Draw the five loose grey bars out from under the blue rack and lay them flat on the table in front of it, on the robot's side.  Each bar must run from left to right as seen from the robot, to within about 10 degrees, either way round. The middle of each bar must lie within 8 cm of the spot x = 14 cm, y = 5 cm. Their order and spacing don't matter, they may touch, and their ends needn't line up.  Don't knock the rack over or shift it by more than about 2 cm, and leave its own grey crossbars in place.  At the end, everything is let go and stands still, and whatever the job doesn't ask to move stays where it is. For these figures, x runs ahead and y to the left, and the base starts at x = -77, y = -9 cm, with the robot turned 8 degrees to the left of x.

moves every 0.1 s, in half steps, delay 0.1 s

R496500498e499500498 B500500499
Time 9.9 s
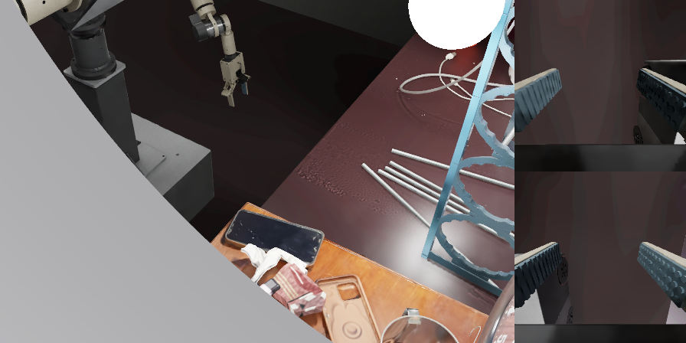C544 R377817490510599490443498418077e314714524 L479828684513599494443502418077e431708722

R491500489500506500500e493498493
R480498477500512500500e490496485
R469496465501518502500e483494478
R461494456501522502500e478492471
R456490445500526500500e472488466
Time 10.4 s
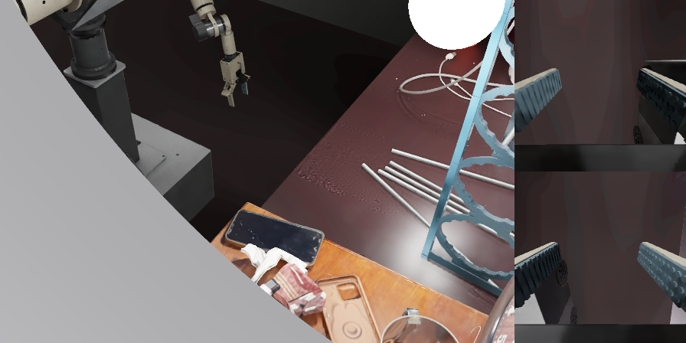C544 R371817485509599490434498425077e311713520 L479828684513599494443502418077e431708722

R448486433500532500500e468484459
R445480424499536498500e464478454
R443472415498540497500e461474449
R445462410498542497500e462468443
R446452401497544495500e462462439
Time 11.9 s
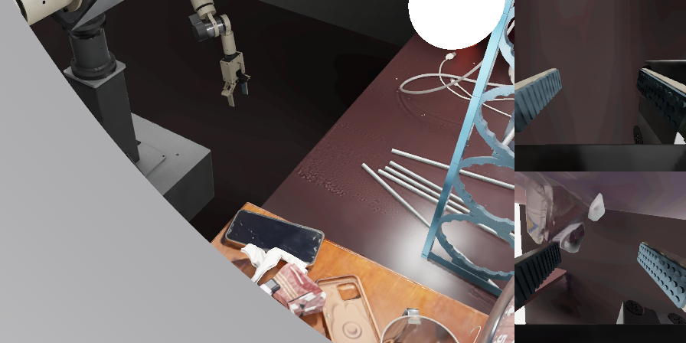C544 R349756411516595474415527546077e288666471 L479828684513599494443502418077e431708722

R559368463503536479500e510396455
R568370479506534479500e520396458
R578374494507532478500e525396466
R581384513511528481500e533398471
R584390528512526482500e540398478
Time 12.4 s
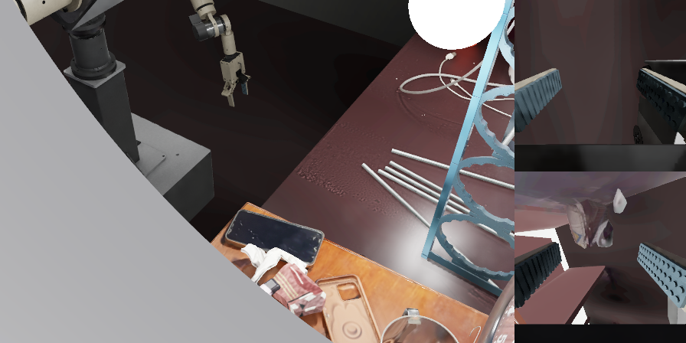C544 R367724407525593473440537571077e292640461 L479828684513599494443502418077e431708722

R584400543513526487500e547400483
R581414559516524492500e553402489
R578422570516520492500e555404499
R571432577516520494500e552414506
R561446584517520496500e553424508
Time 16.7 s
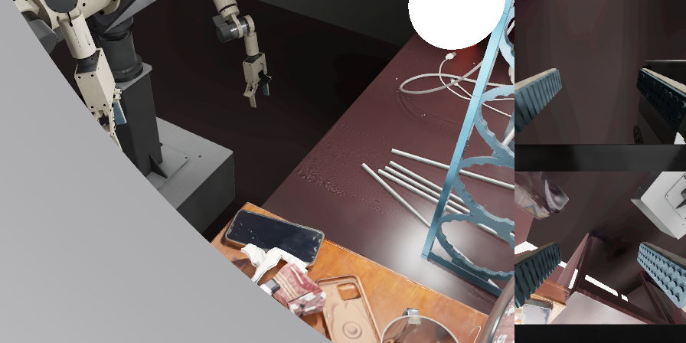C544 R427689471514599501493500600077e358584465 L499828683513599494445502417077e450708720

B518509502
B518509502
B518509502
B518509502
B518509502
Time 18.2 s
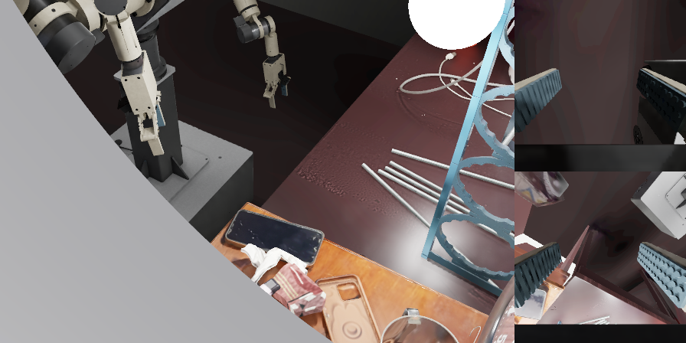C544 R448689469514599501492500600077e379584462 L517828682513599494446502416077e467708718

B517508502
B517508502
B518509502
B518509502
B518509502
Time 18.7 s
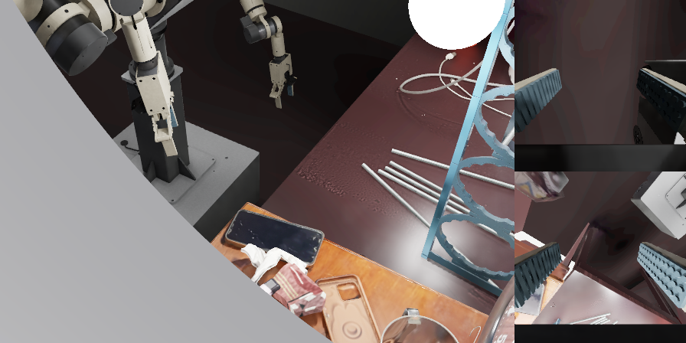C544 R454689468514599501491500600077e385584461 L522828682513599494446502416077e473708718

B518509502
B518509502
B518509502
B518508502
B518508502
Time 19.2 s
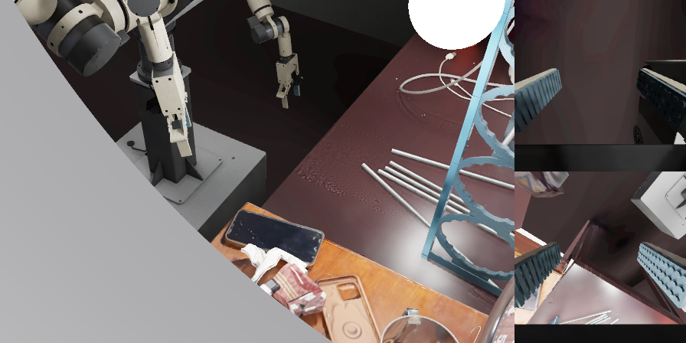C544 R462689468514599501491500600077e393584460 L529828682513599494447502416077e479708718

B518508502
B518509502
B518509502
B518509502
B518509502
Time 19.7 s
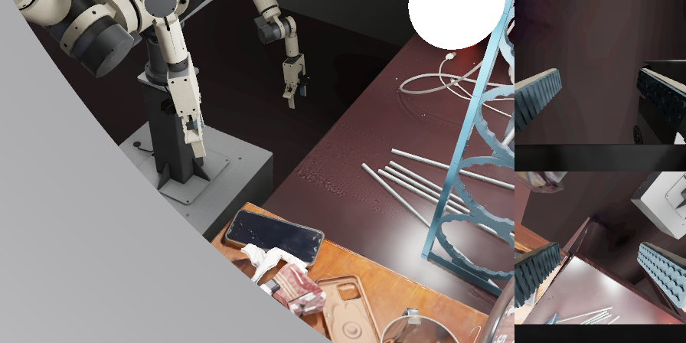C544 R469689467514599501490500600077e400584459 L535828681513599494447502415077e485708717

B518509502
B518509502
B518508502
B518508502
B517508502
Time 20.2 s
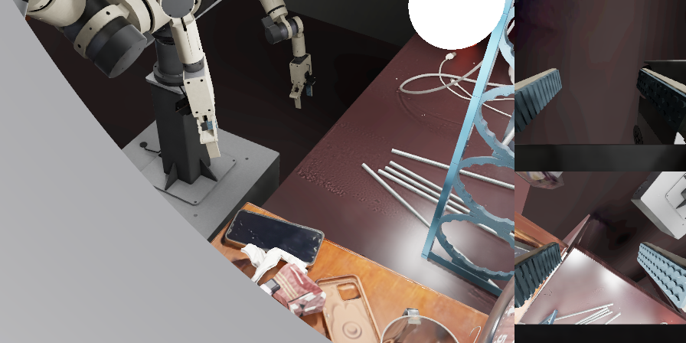C544 R475689467514599501490500600077e406584459 L540828681513599495447502415077e490708717

B517509502
B517509502
B518509502
B518509502
B518508502
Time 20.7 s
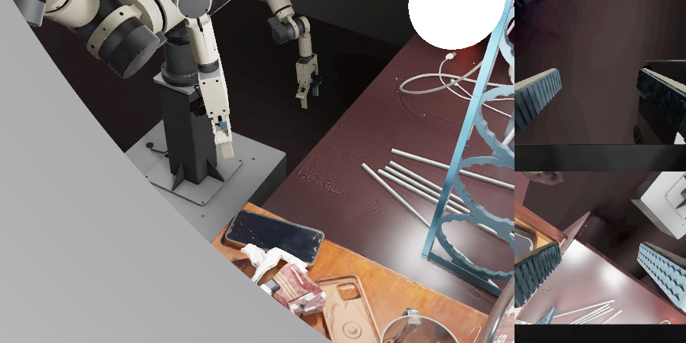C544 R482689467514599501490500599077e413584458 L545828681513599495448502415077e495708717

B518508502
B518508502
B518509502
B518509502
B518509503
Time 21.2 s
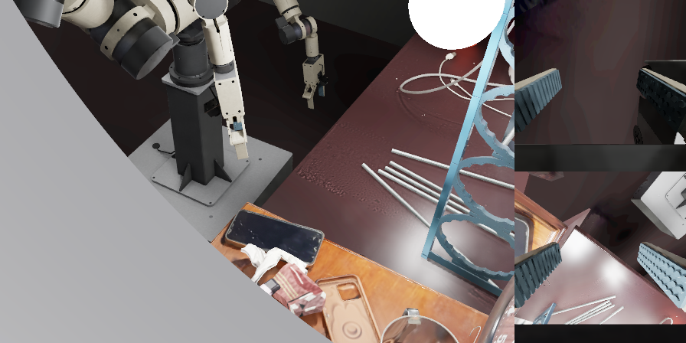C544 R488689466514599501489500599077e420584457 L551828681513599495448502415077e501708716

B518509503
B518509502
B518508502
B518508502
B518508502
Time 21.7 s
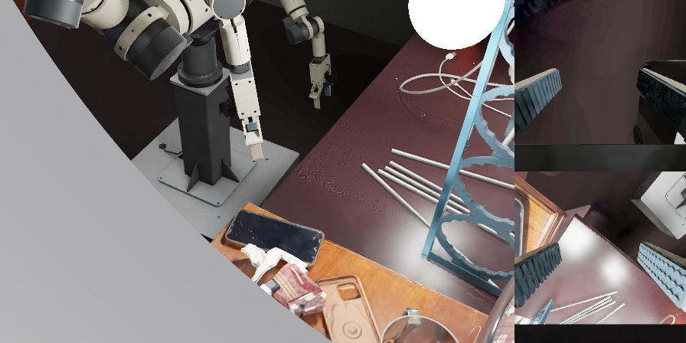C544 R495689466514599502489500599077e427584457 L557828681514599495449502414077e507708716

B518509502
B518509502
B518509502
B518509502
B517508502
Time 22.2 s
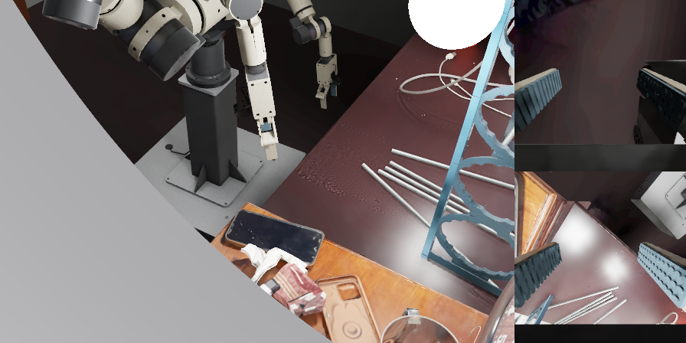C544 R502689466514599502488500599077e434584456 L563828681514599495449502414077e512708716

B517508502
B517508502
B518509502
B518509502
B518509502
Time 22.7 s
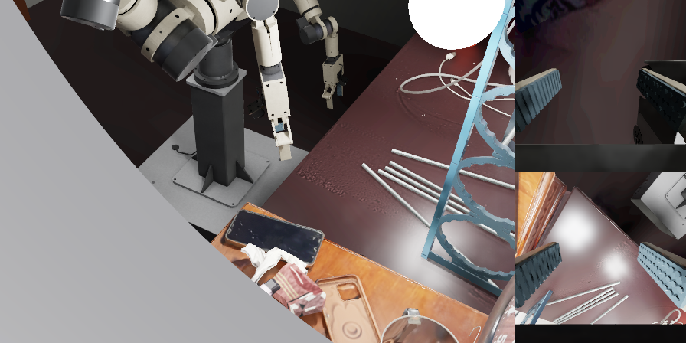C544 R510689466514599502488500599077e441584455 L569828681514599495449502414077e518708716

B518509502
B518509502
B518508502
B513506501
B509504501
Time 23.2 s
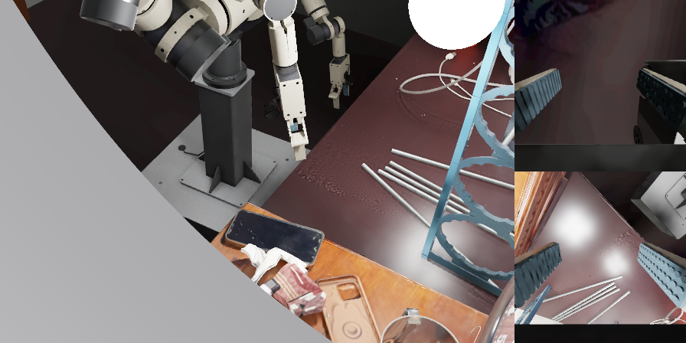C544 R516689465514599502487500599077e447584455 L574828681514599495450502414077e523708715

B505502501
hold
hold
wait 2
R503500498500502500500e503500501
R512502493501510502500e517496502
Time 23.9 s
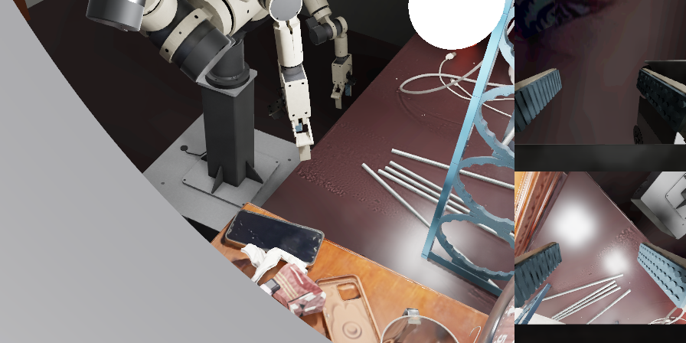C544 R518689465514599502488500599077e451583455 L576828681514599495450502413077e525708715

R523506487500522504500e537492504
R531510482498530505500e552490507
R541516479498536505500e568490510
R550520479498542505500e583494513
R558526481498546505500e594500516
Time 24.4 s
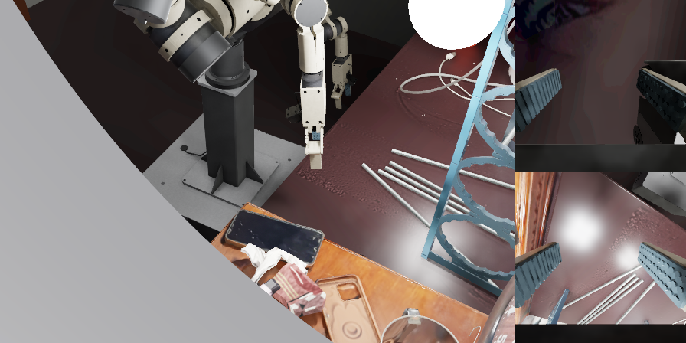C544 R526692460510599498515501599077e463582457 L576828681514599495450502414077e525708715

R568532487498548505500e602506518
R572538494497546504500e606514521
R574542502497546502500e603522525
R576548512498544501500e601530528
R574550521500542500500e595534529
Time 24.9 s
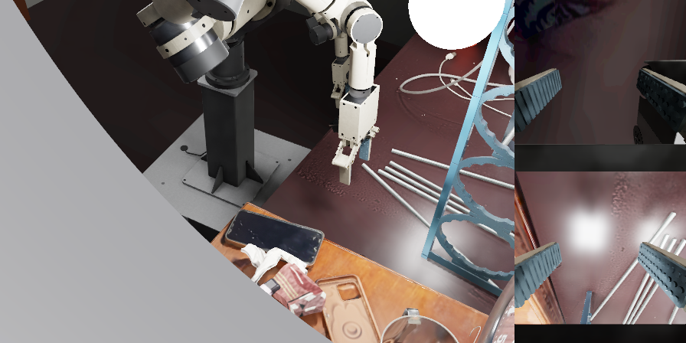C544 R546702458505600492558503581077e490585463 L576828681514599495450502413077e525708715

R570550527499538498500e584538531
R564548533501534497500e572538531
R554544534503528496500e560536529
R544538533501522497500e547530522
R530528525502516499500e535524517
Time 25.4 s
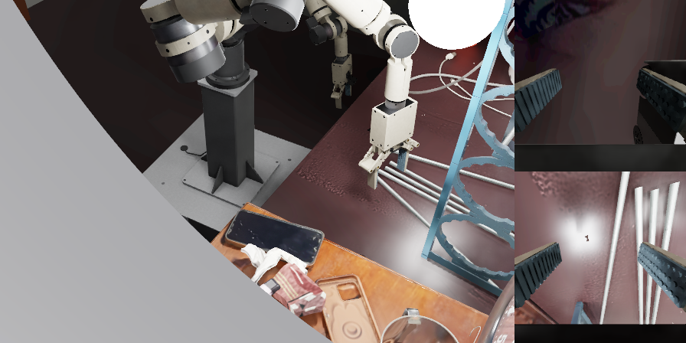C544 R564714466505599491582501557077e510594470 L576828681514599495450502413077e525708715

R516516516502510499500e518514511
R506506506e506504503
R501502502
hold
hold
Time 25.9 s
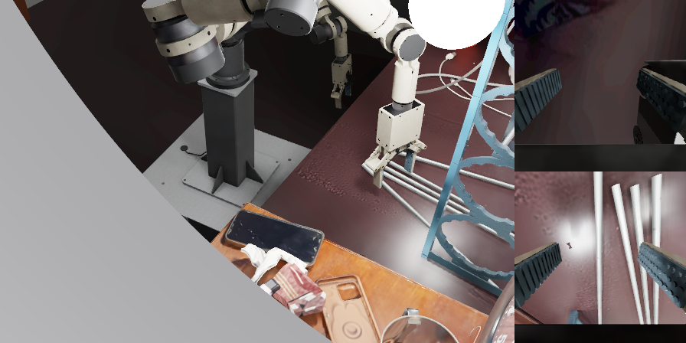C544 R568717469505599491585500552077e515597473 L576828682514599495450502413077e525708715

hold
R499502498500500500460
R499506498500500500460
R497508499500500500460
R497508499500500500474
R499506498500500500489
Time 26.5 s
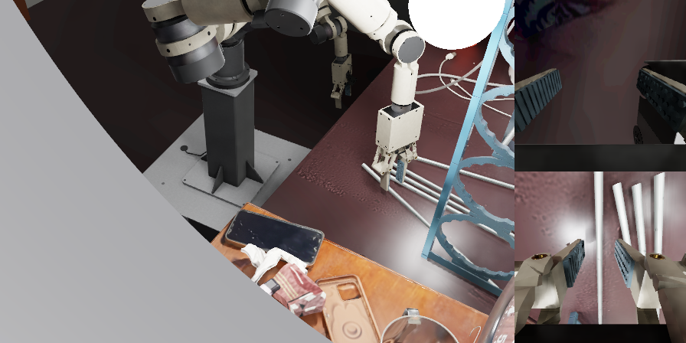C544 R568718469505599491585500552026e515598473 L576828682514599495450502413077e525708715

R499506498
R499508498
R497508499
R498510501
R500510500
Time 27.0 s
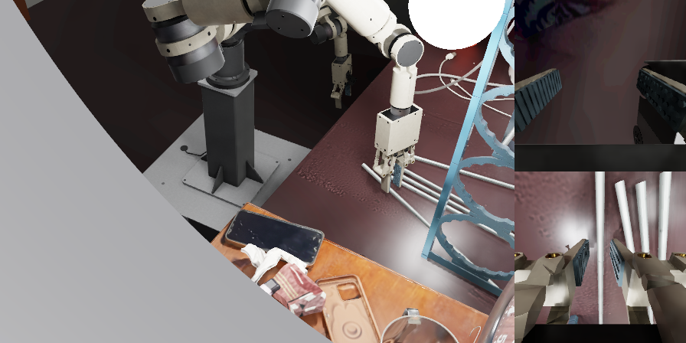C544 R567720469505599491585500552023e516599472 L576828682514599495450502413077e525708715

R499512498
R499514498
R500508500500500500477
R500502500500500500477
R500502500500500500488
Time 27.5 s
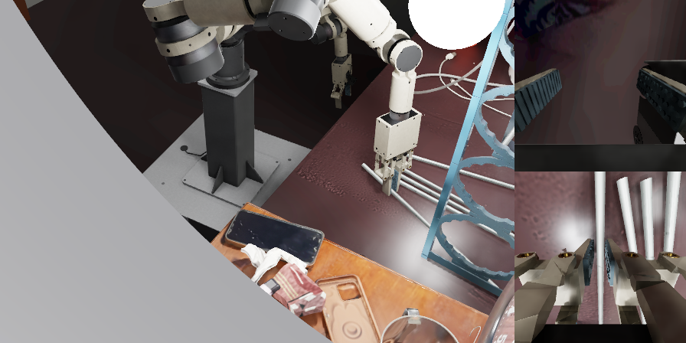C544 R567723469505599491585500552010e517600473 L576828682514599495450502413077e525708715

R500502500500500500494
R499500498500500500494
R500500500500500500494
R496490505
R494480510
R495476512
R492476511
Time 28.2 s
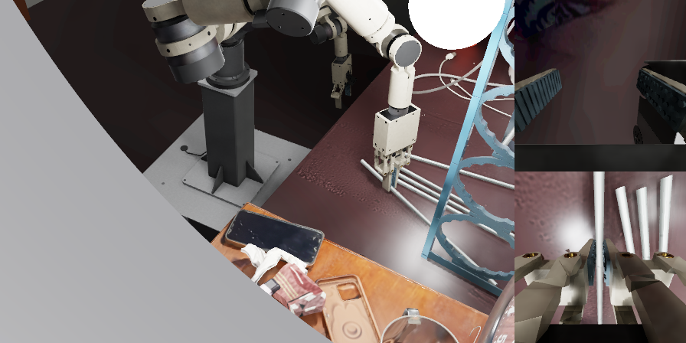C544 R567720470505599491585500552007e516598473 L576828682514599495450502413077e525708715

R492476511
R497488506
hold
hold
hold
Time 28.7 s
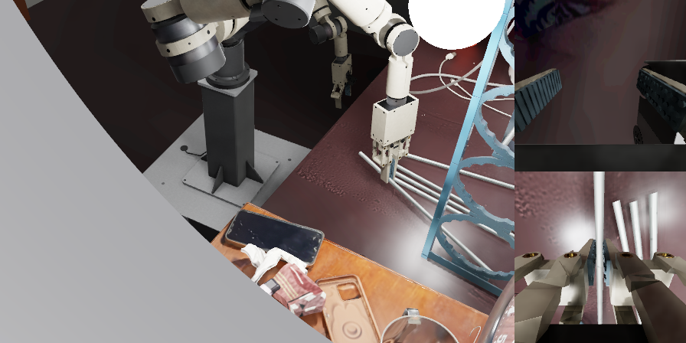C544 R566716472506599491585500552007e513595474 L576828682514599495450502413077e525708715

R491500505500484500494
R483500507500466500494
R482500508500464500494
R481500511501464502494
R480500509501464502494
R480502509500466500494
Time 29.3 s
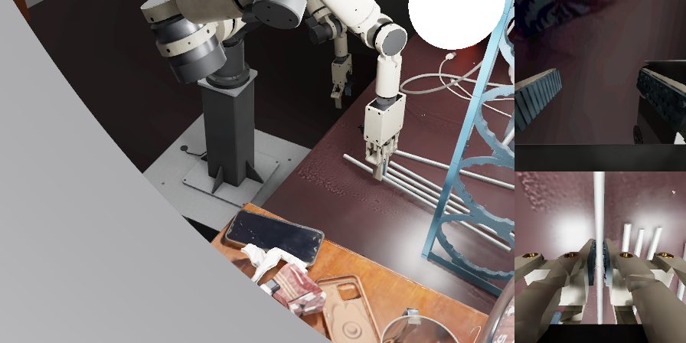C544 R561716474507600494565500576007e510593471 L576828682514599495450502413077e525708715

R480502509500464500494
R480500509500464500494
R481500511500464500494
R480500509500464500494
R480500509500464500494
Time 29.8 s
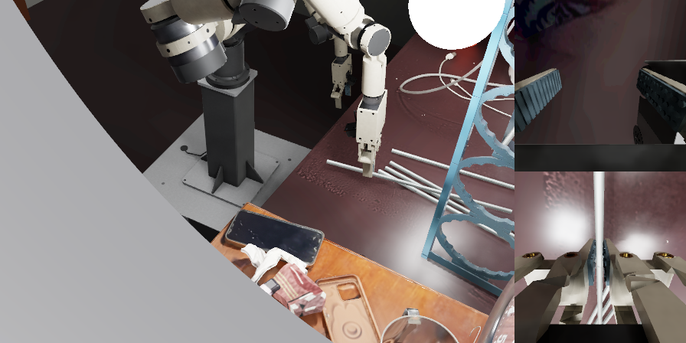C544 R555717477509600497531500595007e505592467 L576828682514599495450502413077e525708715

R480502509500464500494
R482502508502466499494
R482500508500466500494
R481500511500464500494
R481500511500464500494
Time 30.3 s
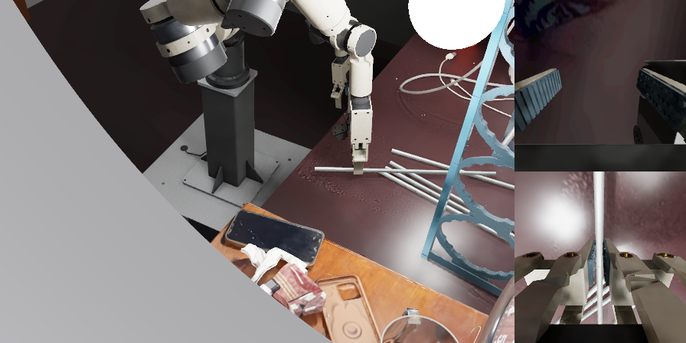C544 R549717480510600500496500600007e501592462 L576828682514599495450502413077e525708715

R480500509500464500494
R480502509500464500494
R480502509500464500494
R480500509500464500494
R481500511500464500494
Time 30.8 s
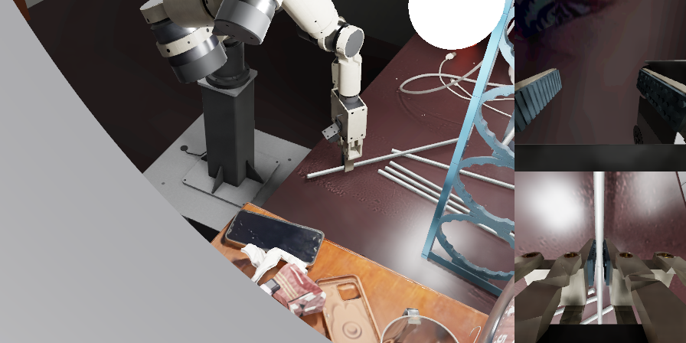C544 R544717482509600503461500592007e498592458 L576828682514599495450502413077e525708715

R481502511502464499494
R480502509502464499494
R480500509500464500494e493496499
R481500511500464500494e495494503
R480500509500466500494
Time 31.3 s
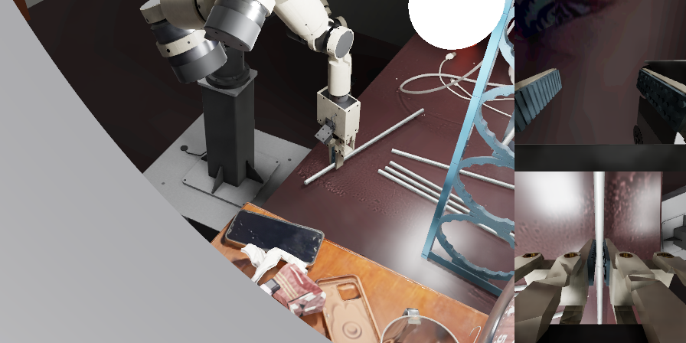C544 R539717485508599507434500575007e495593455 L576828682514599495450502413077e525708715

R489510504500482500494
R498518501
R500518500
R500514500
R499512498e512496518
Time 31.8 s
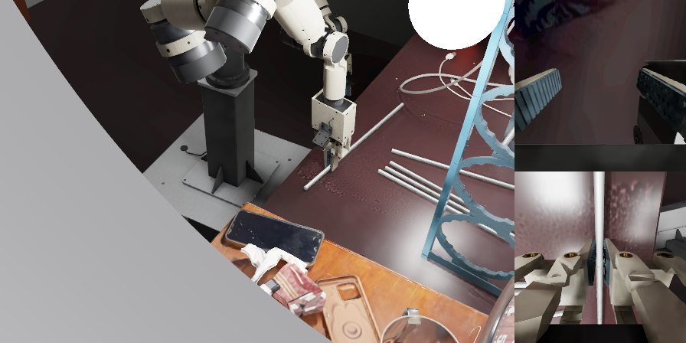C544 R537721486507599508425500567007e496594455 L576828682514599495450502413077e525708715

R499508498500500500514e509494516
R499502498498500501508
R500500500500500500505
hold
hold
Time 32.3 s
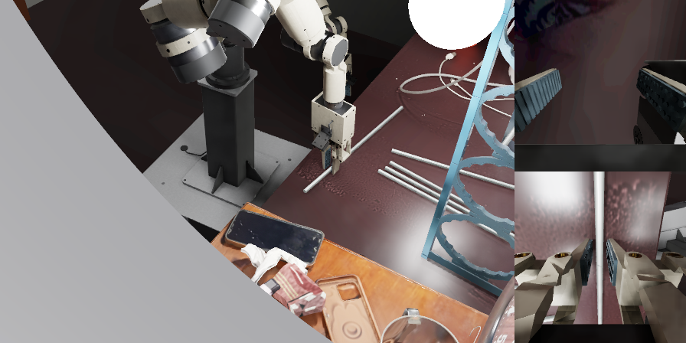C544 R537722486507599508426500567016e497593457 L576828682514599495450502413077e525708715

hold
R500488500
R500476500
R501472502500500500540
R501472502500500500540
R503474501500500500536
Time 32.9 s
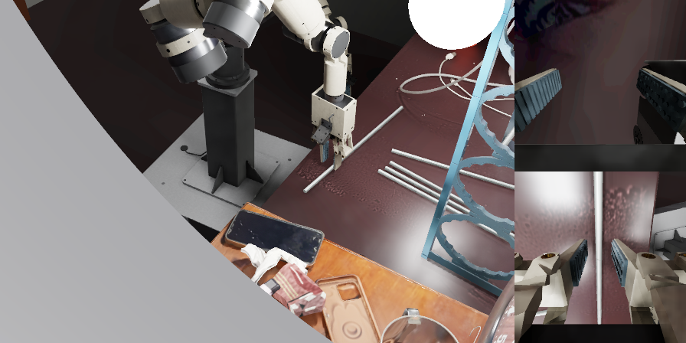C544 R536717486506600507425500567036e494592456 L576828682514599495450502413077e525708715

R502486499500500500517
R502496499502500499506e498492508
Re500492509
hold
hold
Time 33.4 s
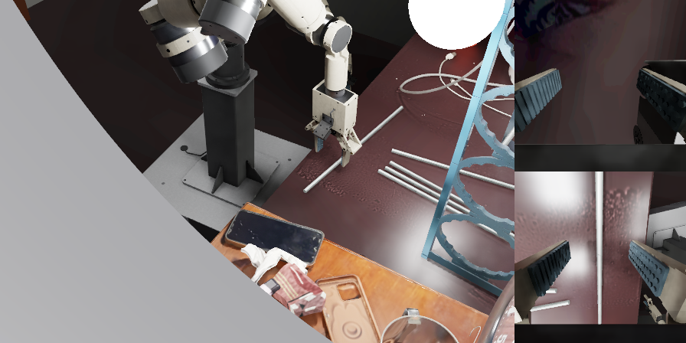C544 R537714486506599508425499567062e493590456 L576828682514599495450502413077e525708715

hold
R504502495498504501500e506498506
R516506484497516502500e515500510
R528508468495532503500e524504514
R540510457491546505500e536508519
